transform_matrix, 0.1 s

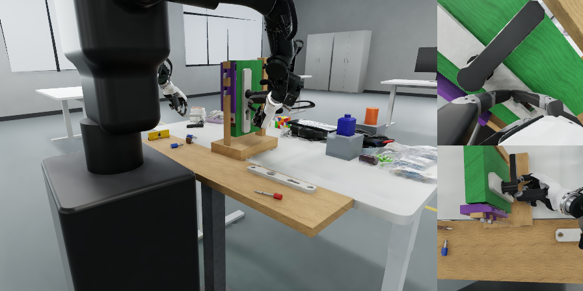R 435 -16 181, -16 99 0, 70 11 -71, 0, tips -3 126 200, -3 148 204, -13 120 143, -34 125 145, -52 130 146. L 375 365 97, 13 -30 -95, 83 55 -6, 9, tips 11 121 203, 12 151 207, 20 120 144, 41 126 145, 59 131 145. Camera -231 -769 348, 55 78 -30, 81 -58 -1
right matrix: 0.699 0.697 -0.158 0.435 0.111 0.112 0.987 -0.016 0.706 -0.708 0.000 0.181; gripper: 0.000; thumb: -0.003 0.126 0.200; index: -0.003 0.148 0.204; middle: -0.013 0.120 0.143; ring: -0.034 0.125 0.145; little: -0.052 0.130 0.146
left matrix: -0.542 0.830 0.130 0.375 0.777 0.554 -0.298 0.365 -0.319 -0.060 -0.946 0.097; gripper: 0.009; thumb: 0.011 0.121 0.203; index: 0.012 0.151 0.207; middle: 0.020 0.120 0.144; ring: 0.041 0.126 0.145; little: 0.059 0.131 0.145

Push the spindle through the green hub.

right index: -0.003 0.147 0.204
left matrix: -0.471 0.872 0.129 0.393 0.805 0.485 -0.342 0.322 -0.361 -0.057 -0.931 0.132; gripper: 0.000
